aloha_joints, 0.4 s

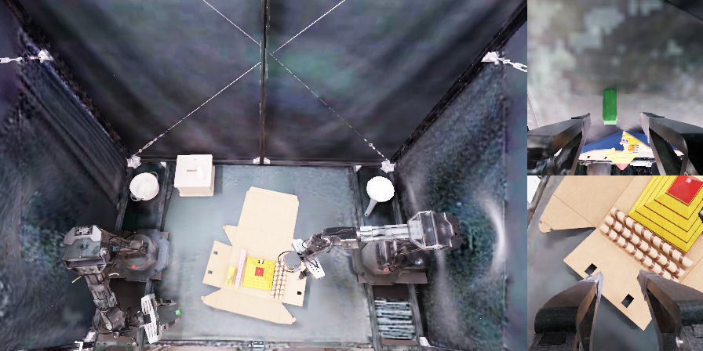R joints -3 -13 41 40 41 -54, -75 -129 124, -41 41 -82, 86 48 -19, 31. L joints -83 4 50 44 57 44, -206 309 39, 23 -57 -79, 93 37 1, 50. Camera -224 7 1250, 43 -1 -90, 1 -100 2
[-1.454, 0.061, 0.869, 0.762, 0.997, 0.761, 0.73, -0.055, -0.218, 0.724, 0.690, 0.724, -0.944, 0.45]

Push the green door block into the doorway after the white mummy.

[-1.449, 0.065, 0.869, 0.767, 0.997, 0.761, 0.67, -0.055, -0.218, 0.724, 0.690, 0.724, -0.944, 0.47]
